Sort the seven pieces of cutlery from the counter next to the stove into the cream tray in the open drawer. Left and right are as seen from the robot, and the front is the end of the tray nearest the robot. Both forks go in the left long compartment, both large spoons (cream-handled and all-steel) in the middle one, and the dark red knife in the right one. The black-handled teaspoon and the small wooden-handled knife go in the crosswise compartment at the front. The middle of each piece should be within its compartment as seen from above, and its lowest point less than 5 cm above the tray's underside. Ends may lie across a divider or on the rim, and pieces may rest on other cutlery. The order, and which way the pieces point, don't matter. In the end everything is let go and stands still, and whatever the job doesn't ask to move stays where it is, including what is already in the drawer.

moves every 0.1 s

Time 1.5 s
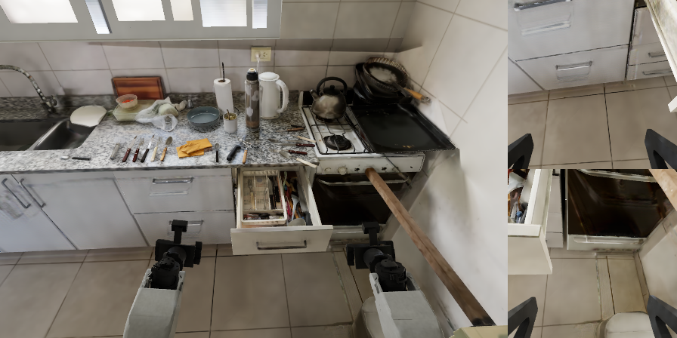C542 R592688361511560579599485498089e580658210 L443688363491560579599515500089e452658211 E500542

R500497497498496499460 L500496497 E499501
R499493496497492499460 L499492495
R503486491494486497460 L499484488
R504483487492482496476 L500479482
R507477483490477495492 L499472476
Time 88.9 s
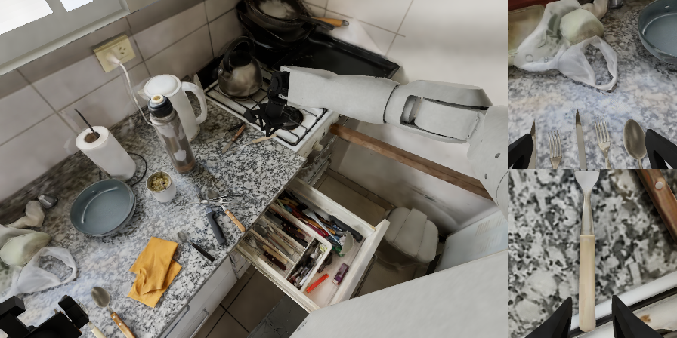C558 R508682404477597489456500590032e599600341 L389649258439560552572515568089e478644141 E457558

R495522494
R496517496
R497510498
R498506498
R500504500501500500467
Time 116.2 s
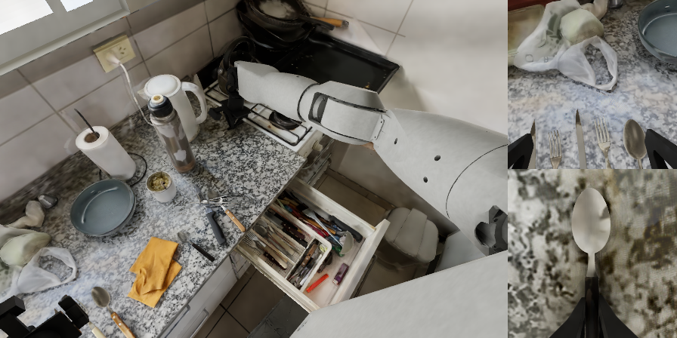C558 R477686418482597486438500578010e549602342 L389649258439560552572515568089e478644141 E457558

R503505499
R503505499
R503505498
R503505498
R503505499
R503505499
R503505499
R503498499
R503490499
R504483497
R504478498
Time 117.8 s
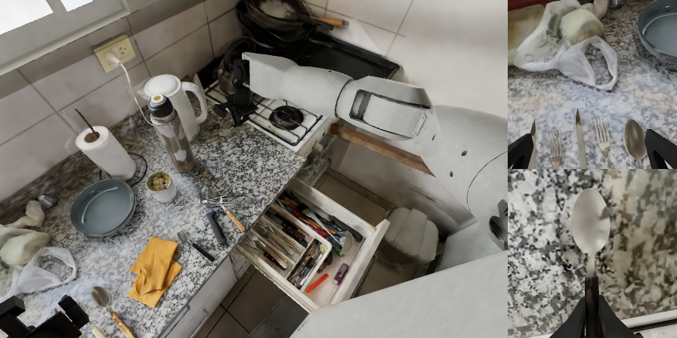C558 R486674409483598488437498577010e574601345 L389649258439560552572515568089e478644141 E457558

R527502479
R528500466499496500490
R523499477
R529495467499496500490
R528498480
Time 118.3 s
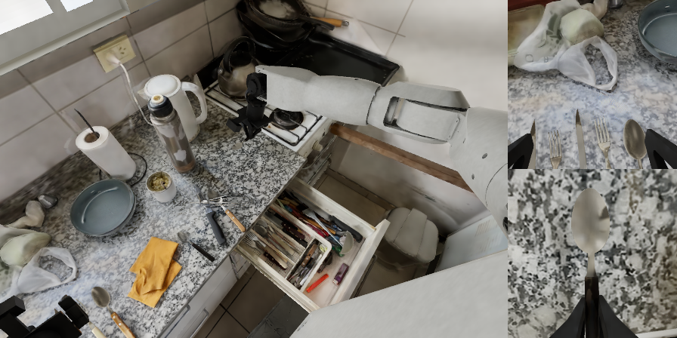C558 R496675394484598486432499574010e592601342 L389649258439560552572515568089e478644141 E457558

R536497469500497499490
R526499479
R531499463499496499490e540491489
R525499478e528493491
R533499463499497499490e540485489
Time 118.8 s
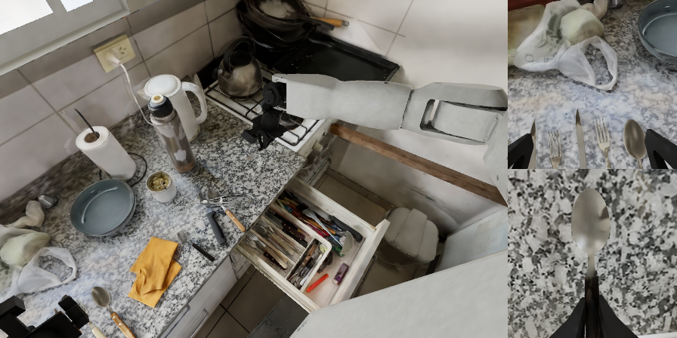C558 R507674382484598487430498571010e609597338 L389649258439560552572515568089e478644141 E457558

R527500473
R537500466499497498490
R526499479
R529497462499496500490
R540500457500496499490
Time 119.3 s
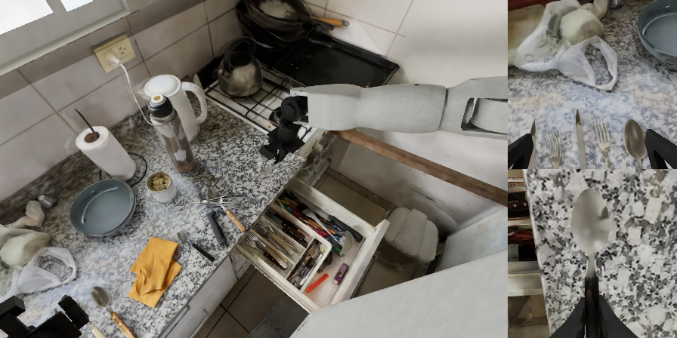C558 R520674368484598486427498568010e623589335 L389649258439560552572515568089e478644141 E457558

R532500462499496499490
R535507459499498497490
R530512452500499499490
R526517432498497500490
R527526428497498498490
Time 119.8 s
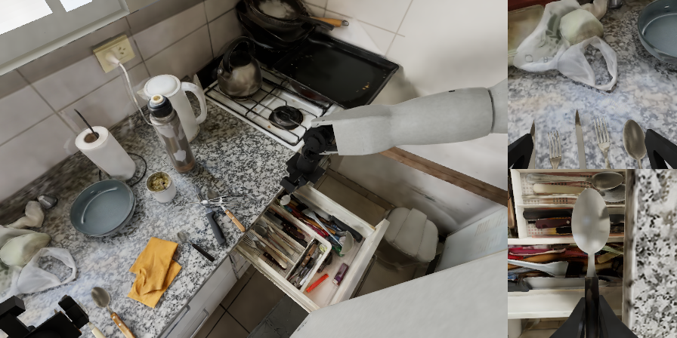C558 R534680344485598486424498565010e636579330 L389649258439560552572515568089e478644141 E457558

R522529432
R516527434
R513527432
R513528432
R512530440e505523482
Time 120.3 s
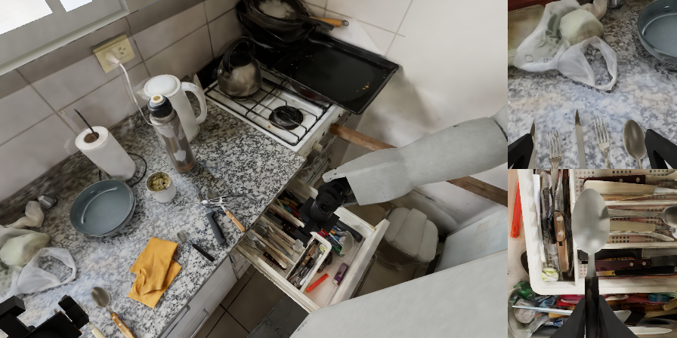C558 R542695314487598486424499565010e640582325 L389649258439560552572515568089e478644141 E457558

R509531450e503527481
R505534464
R505536474
R502535487
R500534495
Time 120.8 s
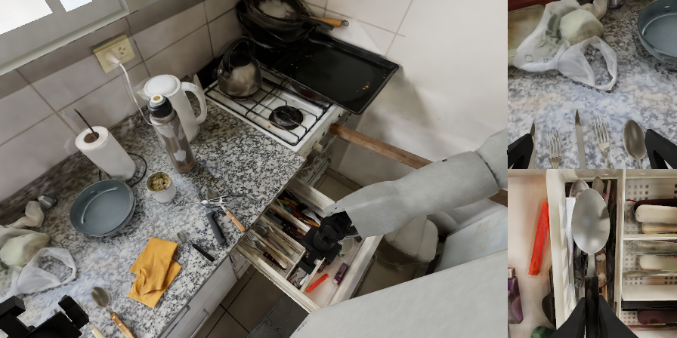C558 R545712301488598485424501565010e639594318 L389649258439560552572515568089e478644141 E457558

R498526499
R497519499
R497508499
R498501498
R499498500
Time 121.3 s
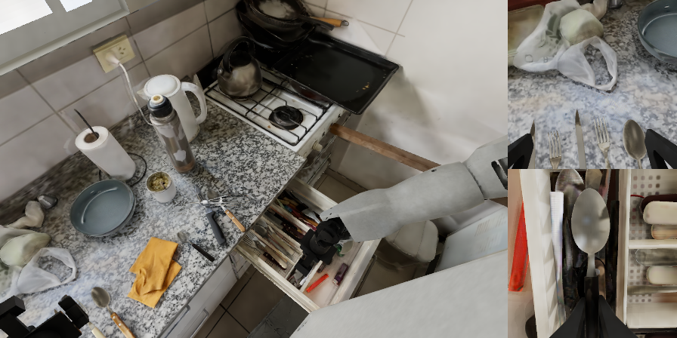C558 R544719301487598485424500565010e637600315 L389649258439560552572515568089e478644141 E457558

R499497500
R498497500
R499497500
R499497500
R499498500
R499498500
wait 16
R500499500500500500514
R500498500500500500511
R500498500500500500509
hold
hold
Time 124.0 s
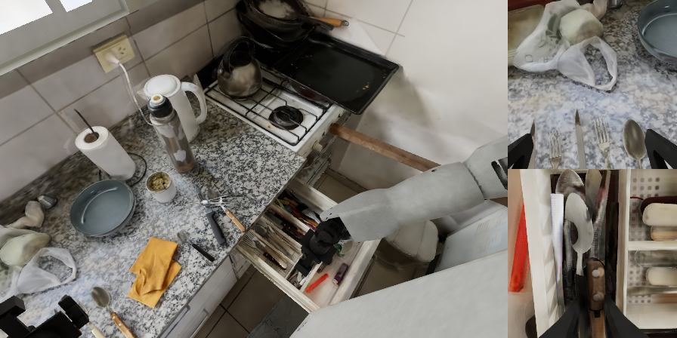C558 R544719301487598484424500565020e637600316 L389649258439560552572515568089e478644141 E457558

hold
R500488500
R499478501
R500462503500500500530
R503453508501500500530
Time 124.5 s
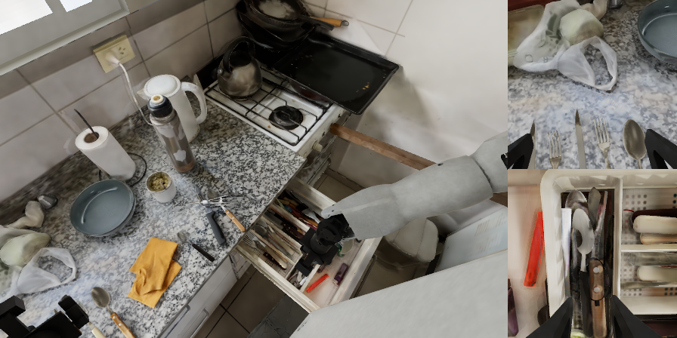C558 R543710300486598483424500565039e639595318 L389649258439560552572515568089e478644141 E457558

R510449512500500501518
R513463511
R517466513499499500500
R513473510
R514467507497499501500
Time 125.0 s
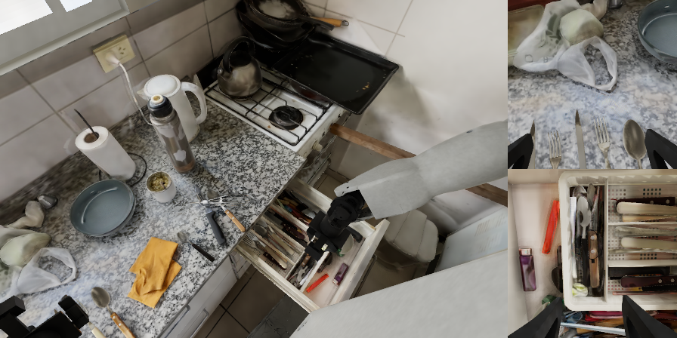C558 R547692305484597481424500565049e644576324 L389649258439560552572515568089e478644141 E457558

R514471508
R517468514499500501500
R515471512
R516467511498500501500
R517466512
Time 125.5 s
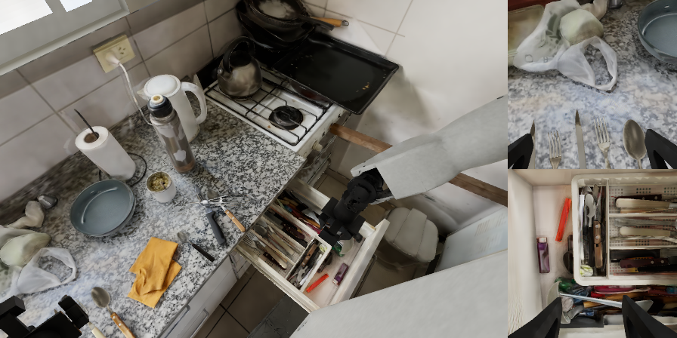C558 R553678309481596477424501565049e645556328 L389649258439560552572515568089e478644141 E457558

R513474510
R510481510500499500500
R506483506
R503488504
R502493504
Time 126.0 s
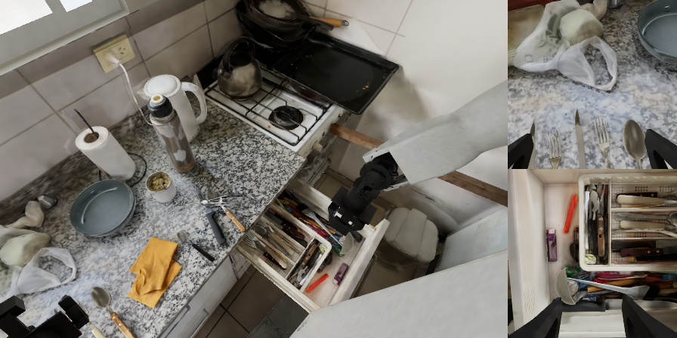C558 R557670312481595477424501564049e645543329 L389649258439560552572515568089e478644141 E457558

R500497502
R499498500
R499498500
hold
hold
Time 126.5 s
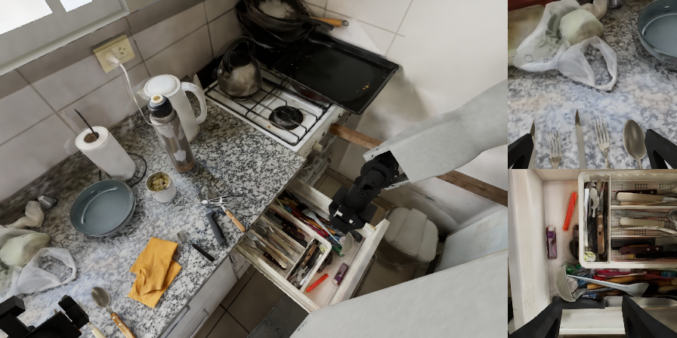C558 R557670313481595477424501564049e645542329 L389649258439560552572515568089e478644141 E457558

hold
hold
hold
hold
hold
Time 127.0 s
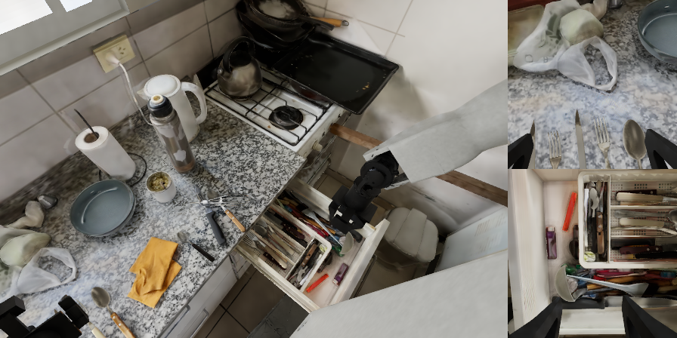C558 R557670313481595477424501564049e645542329 L389649258439560552572515568089e478644141 E457558

hold
hold
hold
hold
hold
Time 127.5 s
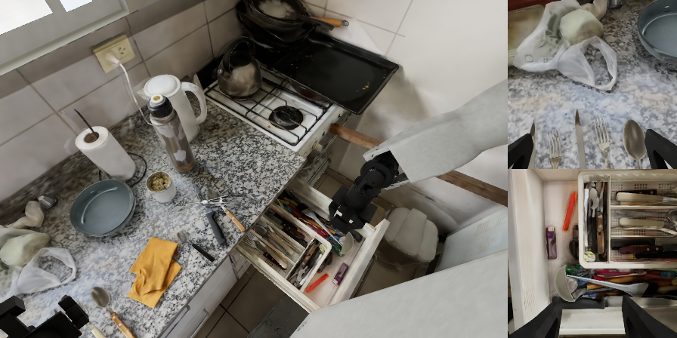C558 R557670313481595477424501564049e645542329 L389649258439560552572515568089e478644141 E457558

done
